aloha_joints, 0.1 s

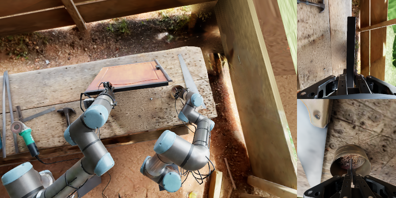R joints 49 -68 118 -157 -64 -56, 594 -553 60, 48 16 -86, -31 95 0, 7. L joints 26 -72 48 -88 -63 36, 526 -128 555, 56 -11 -82, 83 -3 56, 20. Camera 227 -255 1457, 24 -4 -97, -18 -98 0
[0.462, -1.256, 0.830, -1.543, -1.103, 0.627, 0.23, 0.848, -1.186, 2.068, -2.738, -1.125, -0.972, 0.07]

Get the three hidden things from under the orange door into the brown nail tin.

[0.462, -1.256, 0.830, -1.543, -1.103, 0.627, 0.00, 0.849, -1.146, 2.080, -2.795, -1.128, -0.962, 0.00]
